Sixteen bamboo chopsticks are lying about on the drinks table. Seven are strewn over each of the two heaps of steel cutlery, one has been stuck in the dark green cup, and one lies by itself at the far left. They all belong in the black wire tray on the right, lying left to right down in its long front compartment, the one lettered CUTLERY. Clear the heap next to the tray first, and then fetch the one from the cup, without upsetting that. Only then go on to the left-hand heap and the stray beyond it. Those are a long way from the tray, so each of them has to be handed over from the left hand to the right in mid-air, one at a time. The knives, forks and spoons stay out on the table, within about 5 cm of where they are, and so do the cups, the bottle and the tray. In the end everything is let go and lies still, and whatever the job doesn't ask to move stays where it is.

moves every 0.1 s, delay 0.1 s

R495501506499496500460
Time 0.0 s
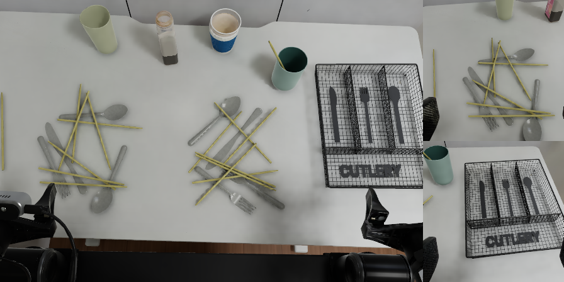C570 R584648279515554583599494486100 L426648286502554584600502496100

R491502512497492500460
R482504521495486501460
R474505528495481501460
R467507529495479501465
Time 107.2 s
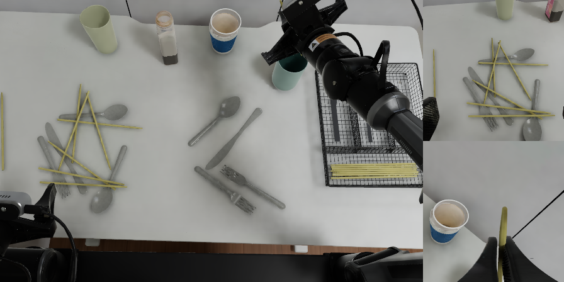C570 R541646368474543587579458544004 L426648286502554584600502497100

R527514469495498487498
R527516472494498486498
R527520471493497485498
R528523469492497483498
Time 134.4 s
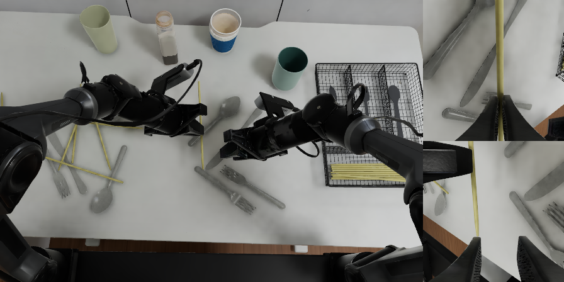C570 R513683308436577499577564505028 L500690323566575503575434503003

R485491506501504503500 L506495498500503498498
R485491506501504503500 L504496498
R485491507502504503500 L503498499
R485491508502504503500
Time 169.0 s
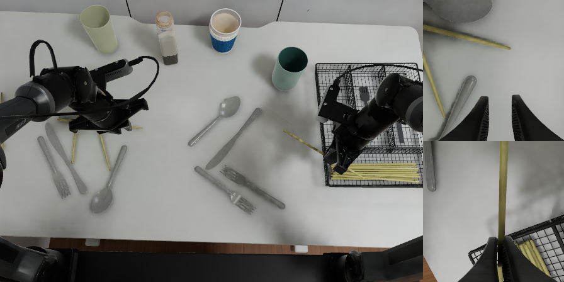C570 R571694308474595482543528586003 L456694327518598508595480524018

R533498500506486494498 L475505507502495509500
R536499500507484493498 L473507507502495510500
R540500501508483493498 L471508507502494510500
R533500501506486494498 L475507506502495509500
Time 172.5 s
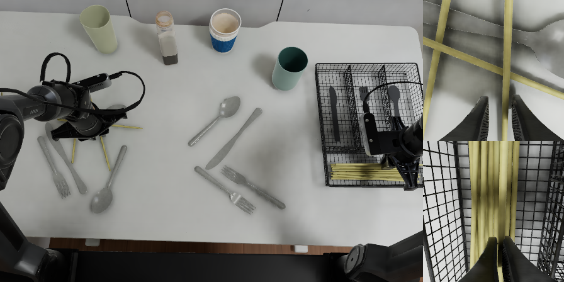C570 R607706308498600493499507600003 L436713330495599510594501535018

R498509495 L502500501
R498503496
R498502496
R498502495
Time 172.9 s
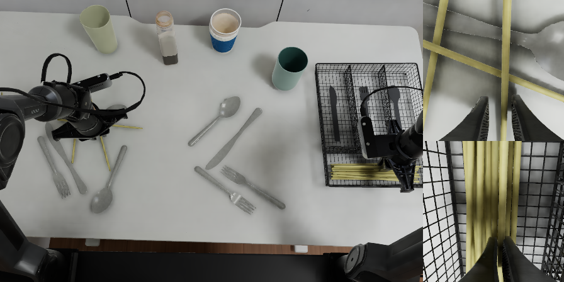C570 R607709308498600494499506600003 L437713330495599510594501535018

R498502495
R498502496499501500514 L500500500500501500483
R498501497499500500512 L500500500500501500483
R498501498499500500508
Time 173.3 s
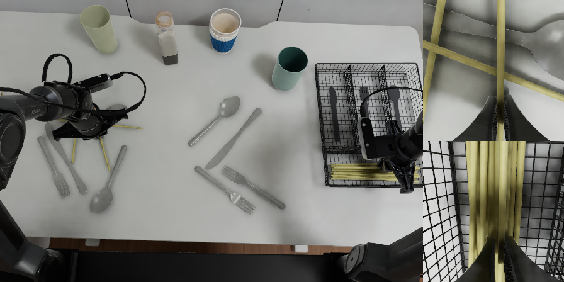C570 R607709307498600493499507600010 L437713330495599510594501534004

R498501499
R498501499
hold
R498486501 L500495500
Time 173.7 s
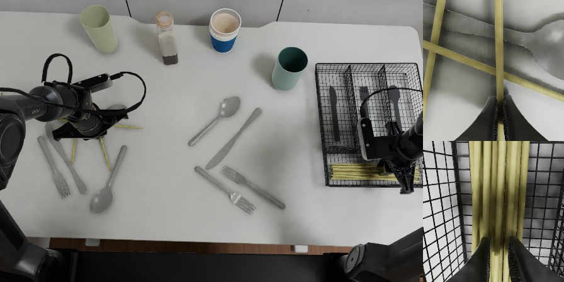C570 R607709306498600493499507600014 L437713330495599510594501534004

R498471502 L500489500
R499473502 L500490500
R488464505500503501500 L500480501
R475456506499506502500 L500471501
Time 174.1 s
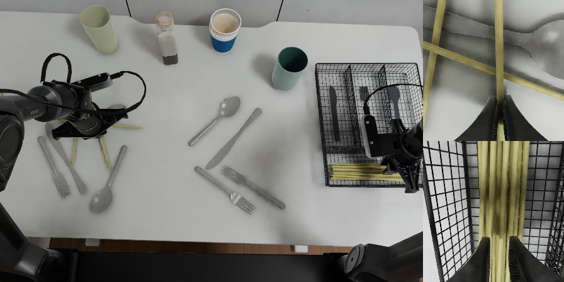C570 R607704306498600491500509600014 L437712330495599511594501533004

R463459505497513505514 L509464500501501496497
R456469504495518507514 L518462500501502492497
R467481503496515506507 L516472500501502492497
R466485503496515506500 L523478499500503490497
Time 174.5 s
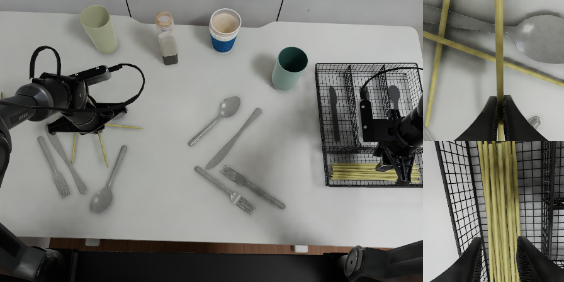C570 R597694307493599487512514598027 L439703330499599511595497531004

R462485504496517506500 L529480498500504489497
R469487504498513505500 L525483499501504491497
R465487504497515506500 L528484499501504489497
R460488504497517507500 L533485498501505488497
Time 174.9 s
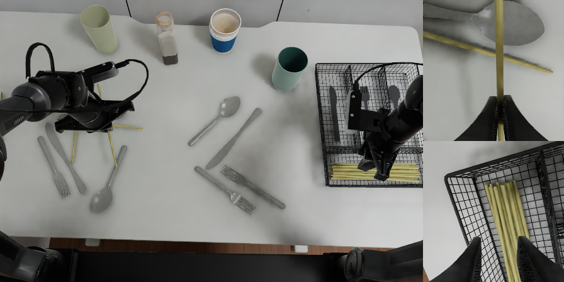C570 R587692307486598483527520594028 L447699329509599511596488527004

R467489504497514506500 L527487499501504490497
R465488504497515507500 L530487499501504489497
R460488504496516507500 L534486499501505487497
R467489504497513506500 L528487499501504490497
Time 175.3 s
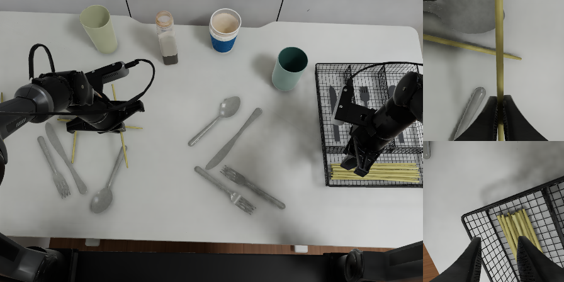C570 R577690307478596481541527587028 L455697328520597510595478522004

R464489503497515507500 L531487499502504489497
R460488503496517508500 L535487499502505487497
R467489503497513506500 L528488500502504489497
R463489501496514507500 L530489499501504489497
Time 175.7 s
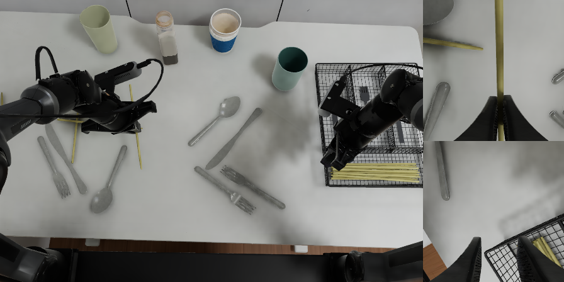C570 R567689308469593481554533577028 L465695327531595510593468517004

R459489500495516508500 L534489498501505488497
R466490500496513507500 L528490498501504490497
R464489501496515507500 L531491498500505489497
R459489502496517507500 L535492498500505487497
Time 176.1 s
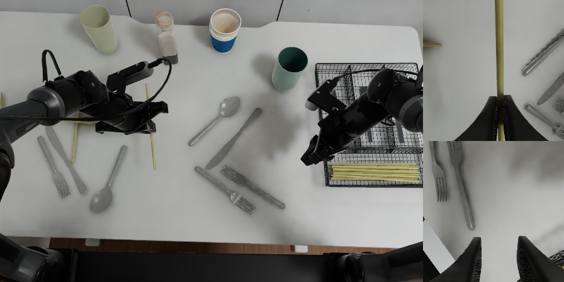C570 R556688308461590481564541565028 L473693326541591509590458512004

R467490502497513506500 L529493498500504489497
R464490502497515507500 L531491497500505488497
R460489502497517508500 L535490497499506487497
R467490502498514506500 L529491497499505489497
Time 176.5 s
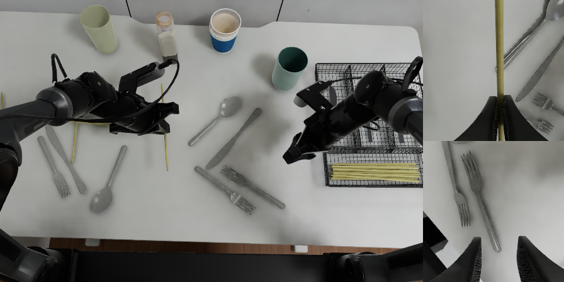C570 R546686308454587483571548552028 L482692325551586508586449508004

R464489503497515507500 L532490497500505488497
R460489503497517508500 L536490497500506487497
R467490502498513507500 L530491498500505489497
R465489503497515507500 L532490497500504490497
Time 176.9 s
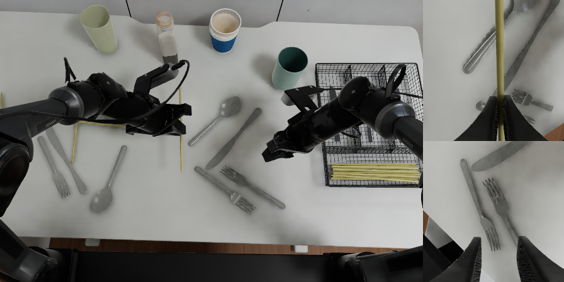C570 R535685308447584488576554536028 L491692324560580505580440504004

R460488503496517508500 L536488497500504490497
R467489503497514506500 L530489497500503491497
R466488503497515507500 L519491499499502494497
R466488503497515507500 L509493500499501496497
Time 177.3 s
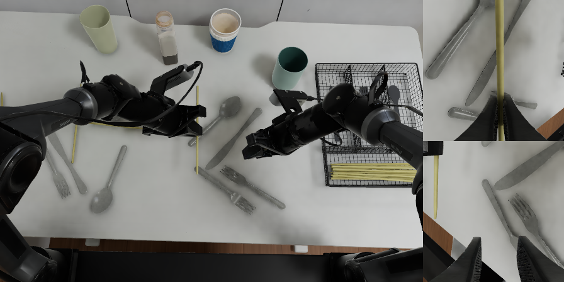C570 R525684308441580493578559520028 L500690323565576503576435501004

R468488502498514507500 L506493500499501496497
R471488502499511506500 L506493499499501497497
R474489502500508505500 L506494499499501497497
R477489502500506504500 L504495500
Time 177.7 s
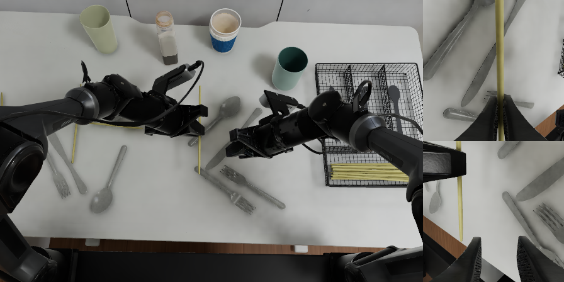C570 R516683309437577498577563508028 L501690323566575502575434500004

R480490502500505504500 L503497500
R483490503500504503500 L502498500
R484491504500504503500
R485491504501503503500
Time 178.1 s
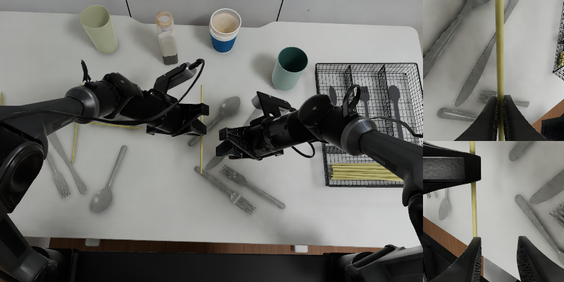C570 R511683308436577500577564503028 L502689323567574502574432501004

R485491505501503504500
R485491505501503504500
R487491504501502503500
R489492504501501502500
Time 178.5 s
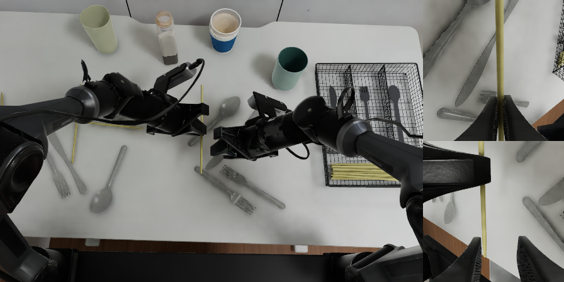C570 R509682308435576502576565500028 L502689323568574502574432501004

R492493504
R493493504
R494494504
R494494503
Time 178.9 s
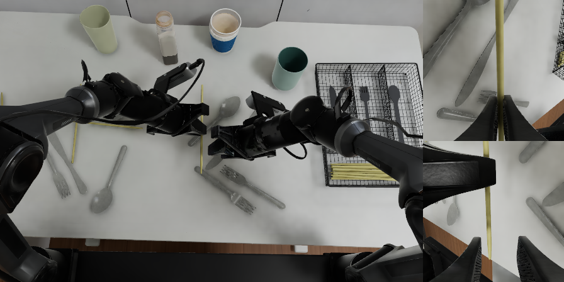C570 R508682309435576502576566499028 L502689323568574502574432501004

R496495503
R497497502
R498498501
hold
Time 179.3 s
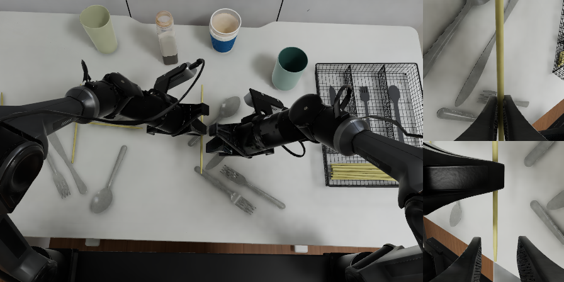C570 R507680310434575503575566500028 L502689323568574502574432501004

hold
hold
hold
R493507500
R486514500
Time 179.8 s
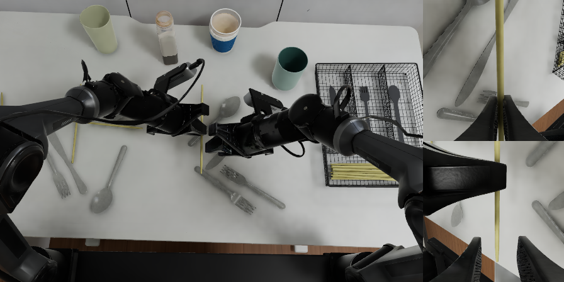C570 R506681310434575503575566500028 L502689323568574502574432501004

R480519501501500501500
R478521502
R486514502
R493506502
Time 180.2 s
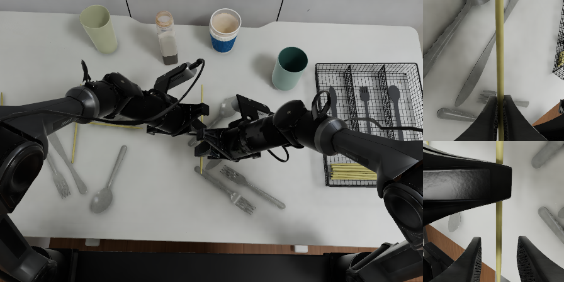C570 R500687309433574503574567500028 L502689323568574502574432501004

R498501501
hold
hold
hold
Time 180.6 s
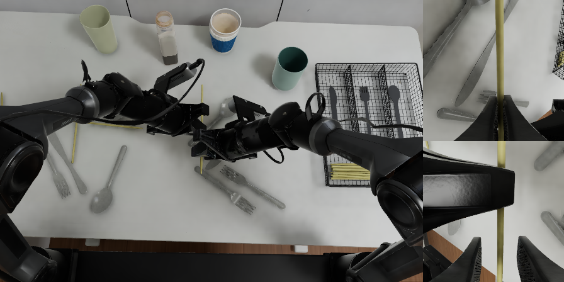C570 R499688310433574504574567500028 L502689323568574502574432501004

R500500500500500500472
R500500500500500500472
R500500500500500500487
hold
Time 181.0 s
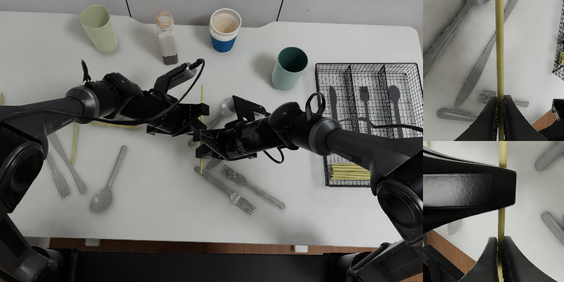C570 R499688310433574504574567501003 L502689323568574502574432501004

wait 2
L499500500500500500519
L499499500500500500519
R513501500499502499498 L487491501500499500513
R526502501 L476483502
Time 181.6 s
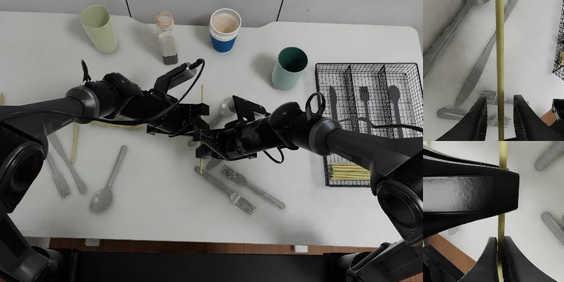C570 R499688310433574504574567500003 L502689323568574501574432501021

R539503500503499497498 L470485502498494503500
R545502498507494496498 L468492502496489506500
R541500496509490496498 L472499501495487506500
R542500495511486494498 L472503503495485507500
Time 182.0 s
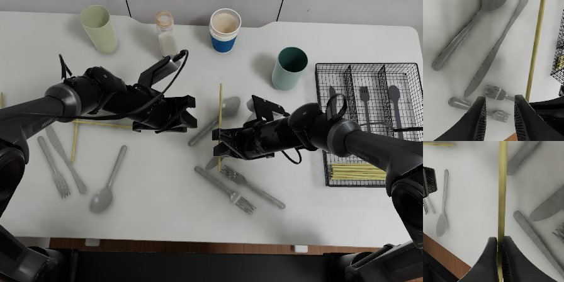C570 R510689311436576506576565501003 L494684324566575504575434508022

R543501494512484493498 L472504506496484508500
R536501494510485494498 L475504507497486508500
R537502493510485494498 L475504507497485508495
R540501493510484493498 L473505507496484509495
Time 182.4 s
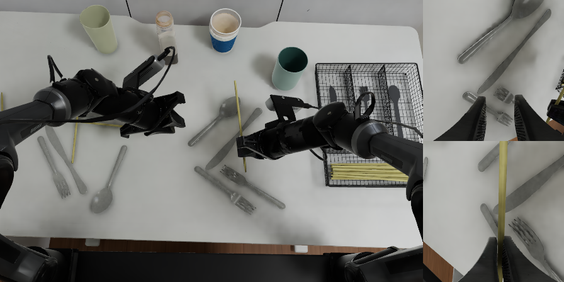C570 R523690311440580507579558518003 L488686325560580508577441524021

R536501493509485494498 L476505507497485508500
R538502493509484493498 L475505507497484508500
R541502493509483492498 L473505508497484508500
R537502493508485493498 L475504507497485507500
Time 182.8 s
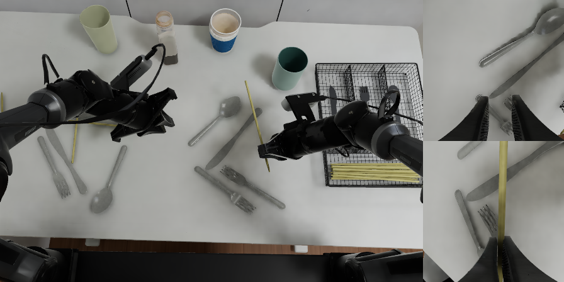C570 R535690311445583507579550535003 L481687326552585511576449539018

R538502493508483492498 L474505507497485508500
R541502493508482492498 L473505507497484508500
R536502493506484493498 L475504507498485508500
R538501494506483492498 L474504508498484508500
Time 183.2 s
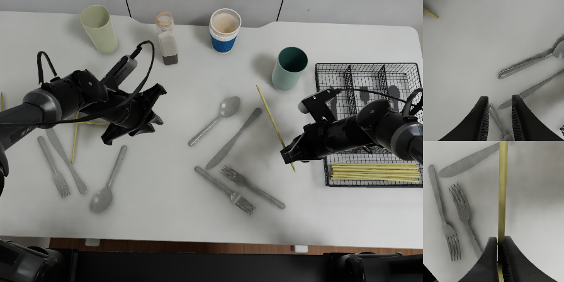C570 R547691311451587506576540551003 L475689327543589513572457554018

R541500496506482491498 L473505508497483508500
R536499497506484492498 L476504508498485507500
R538500497505483491498 L475503509498485508500
R541500497505481491498 L473504510498483508500
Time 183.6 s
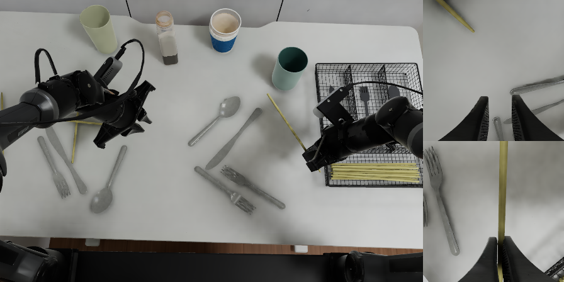C570 R559692310458591504570530565003 L468691328533593514565467568018

R535500497504484493498 L477503510498486507500
R537502496502482492498 L475504510498485507500
R539503495500480491498 L473505510496483508500
R532502495500483493498 L477505507496486507500
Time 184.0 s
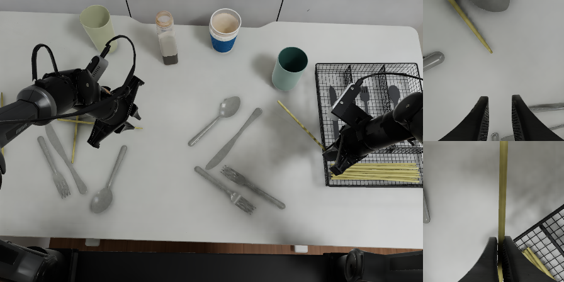C570 R571692310465594502560520578003 L461692330524596515555474579018

R535503494499482493498 L475507506495485508500
R539503494498480492498 L473508505494484509500
R531503494498484494498 L478507504495487507500
R534503494496482493498 L475507504495485508500
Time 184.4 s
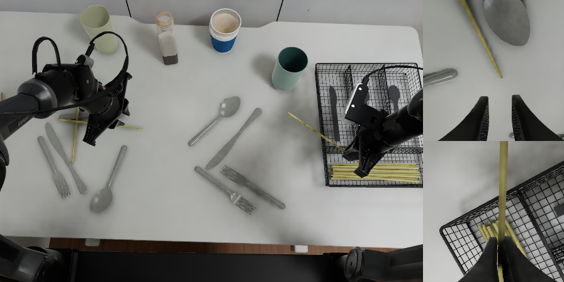C570 R582693310473596497546515588003 L455694332513598514543482589018

R538503494495480493498 L472507505494483509500
R530502494496484494498 L477506504496487507500
R533502493495483494498 L475506504495486507500
R537503493494480493498 L473507504494484508500
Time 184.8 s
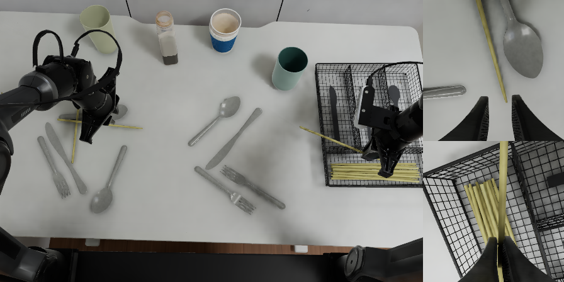C570 R592694310481598491530515594003 L448696334504599509529490595018

R543503493493477493498 L465509506493481509500
R543502492492477493498 L462510506494482509500
R533501492493482495498 L469508505495487507500
R527501493494488496498 L480505502497493505500
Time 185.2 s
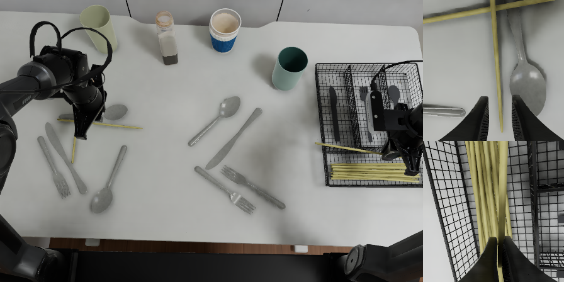C570 R604695310491598483510518598003 L440698336495600503511498599018

R524501493495493497498 L489502501499498503500
R522501493496495498498 L493501500
R520500493496496499498 L494501500
R516500493496497499498 L494501500
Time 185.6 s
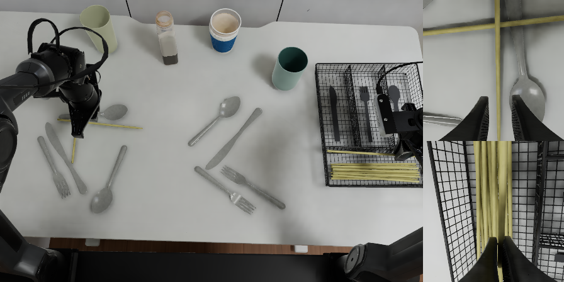C570 R611696310495598480503520598003 L437699336493600501507500600018

R514500493496497499498 L494501500
R513500493496497499498 L495501500
R513500493496497499498 L497501500
R513500493497497499498
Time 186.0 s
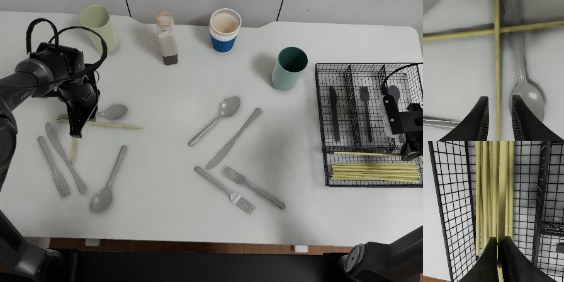C570 R614696310496598479502521598003 L436699336492600501507499600018

R511499493497498499498
R507499493497498499498
R505499494497498499498
R504499493497499500498
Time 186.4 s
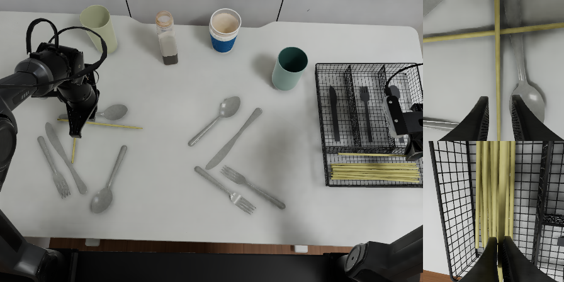C570 R617696310497598478501522598003 L436699336492600501507500600018

R503499493497499500498
R503499493497499500498
R503500495
R502500497
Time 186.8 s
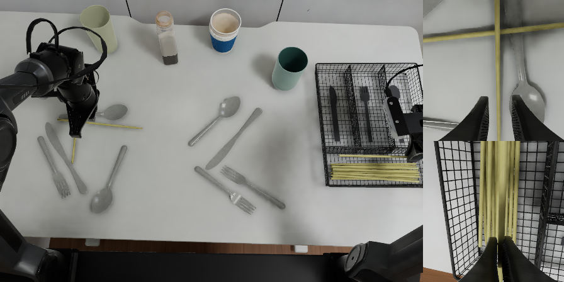C570 R617696309497597477500523597003 L436699336492600501507500600018

R501500498
hold
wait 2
R500507498 L501515499
R500514495 L502530499
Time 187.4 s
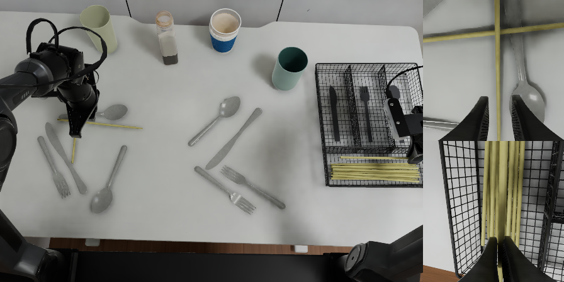C570 R617696308497597476500524597003 L436700336492600501507500600018

R500514496 L502526500
R499521494 L502528502
R499528492 L502531503
R499531491 L502524503
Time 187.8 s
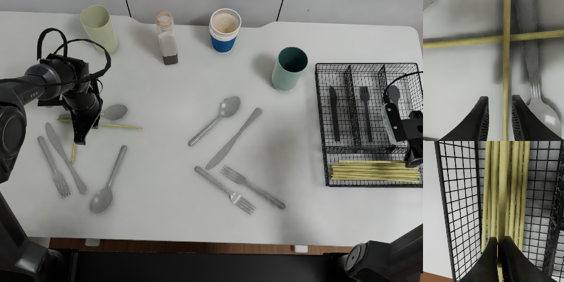C570 R617700306497597475500525597003 L435709335491600499506502600018

R500530491 L502513502
R500520495 L502502503
R500511497 L502500502
R499504499
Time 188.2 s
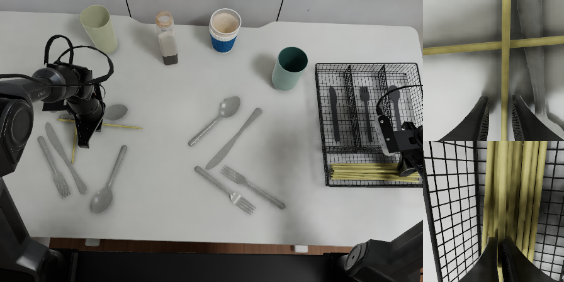C570 R617708304497597475499525597003 L435714335491600500506501600018

R499503499
R499503499
R499503499
R499502499500501499514 L501499501500500500483
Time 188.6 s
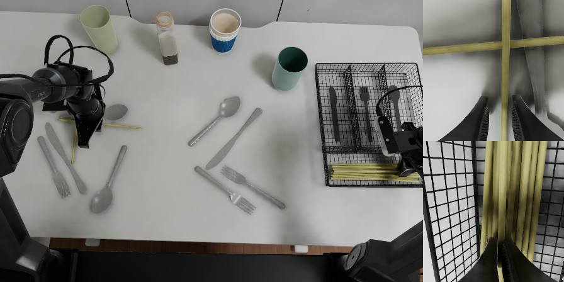C570 R617709304497597476499524597003 L435714335491600500506501600018

R499501499500500500512 L501499501500500500483
R499501500500500500507
hold
hold
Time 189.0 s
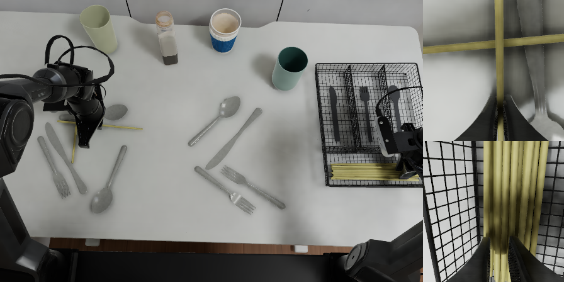C570 R618709304498597476499524597014 L436714335491600500507501600004

hold
R499485504 L500488501
R499469508 L500477501
R486455511505501499500 L506464500502505497497
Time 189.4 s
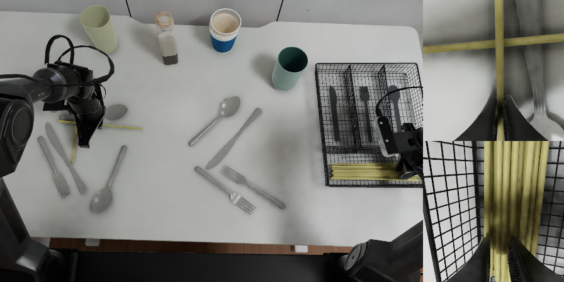C570 R618708303498597475500525597014 L436713336491600500506500600004

R473447515510503498500 L511455499504511495497
R462459512512510501500 L520461497506517493497
R457473506511517504500 L527470494506520491497
R455483502509522506515 L532480490506522490497
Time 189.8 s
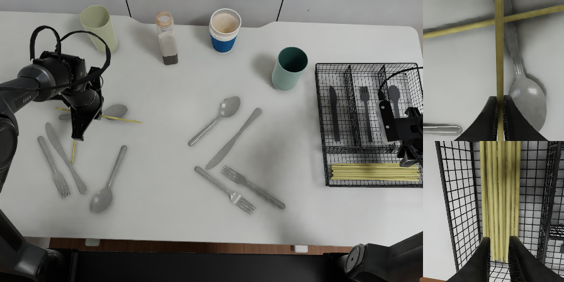C570 R610695308499599484505516599014 L439701337496600507518494598004

R454486503509523507515 L534485491507522490497
R454488505509523508507 L535488492508522490497
R454489505508524509500 L535489495509522489497
R454490505507524510500 L535490496509522489497
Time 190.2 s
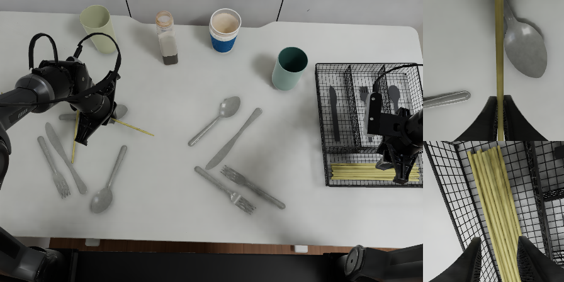C570 R596691307489599493528510595028 L450697333509599511541486590004

R453489505506523510500 L535490496510522489497
R467491505505516507500 L525492498508515492497
R467491506504516507500 L524492498508515493497
R463491505504517509500 L527492497508516492497
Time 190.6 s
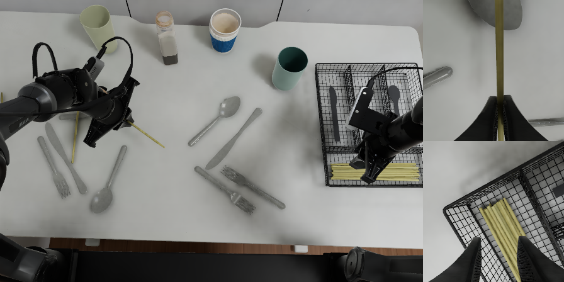C570 R583690307479598500549510587028 L459695331523596514557475578004

R469491505503514508500 L522493498507513493497
R466491505502515509500 L524492498507514493497
R462490505501517510500 L526491498508516492497
R467491504501514508500 L522492498507514493497
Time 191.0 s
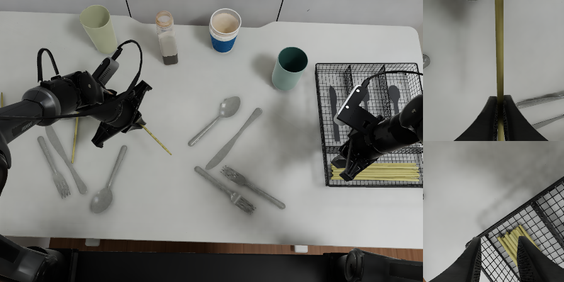C570 R572689308472596504561515578028 L467694329532593515567466567004

R465490505500515509500 L523493497507514493497
R461490505500516511500 L525493496508515492497
R467491505500514509500 L522494496507513493497
R465490504498514510500 L523494496507514493497
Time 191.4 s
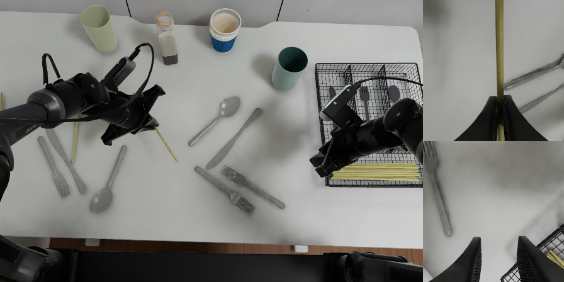C570 R561687308464593507571523567028 L475693328543589515573456552004

R461489504497515511500 L526495496506516492497
R466490504498513510500 L522497496505514493498
R464490504496514510500 L524496495505515493497
R460489504494515511500 L528494494506517492497
